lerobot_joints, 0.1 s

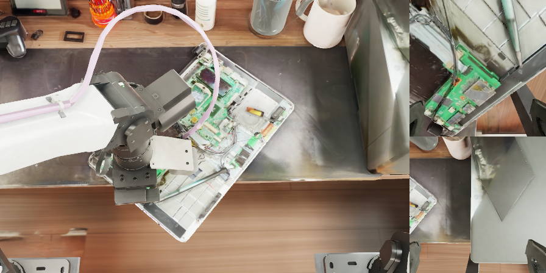R joints -12 74 90 -80 -7 -11, 271 -345 308, 44 3 -90, 1 -100 -3, 90. L joints -50 97 59 -53 0 35, 177 99 63, -2 2 -100, -100 -8 2, 88. Camera -23 4 731, 37 -3 -93, -2 -100 2
{"right_j1.pos": -11.8, "right_j2.pos": 74.4, "right_j3.pos": 89.7, "right_j4.pos": -80.0, "right_j5.pos": -6.9, "right_j6.pos": -10.5, "right_grip.pos": 100, "left_j1.pos": -49.9, "left_j2.pos": 97.3, "left_j3.pos": 58.8, "left_j4.pos": -53.2, "left_j5.pos": 0.1, "left_j6.pos": 35.5, "left_grip.pos": 99}

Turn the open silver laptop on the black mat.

{"right_j1.pos": -11.8, "right_j2.pos": 74.4, "right_j3.pos": 89.7, "right_j4.pos": -80.0, "right_j5.pos": -6.9, "right_j6.pos": -10.5, "right_grip.pos": 100, "left_j1.pos": -51.0, "left_j2.pos": 97.1, "left_j3.pos": 56.3, "left_j4.pos": -49.3, "left_j5.pos": -0.6, "left_j6.pos": 73.1, "left_grip.pos": 100}
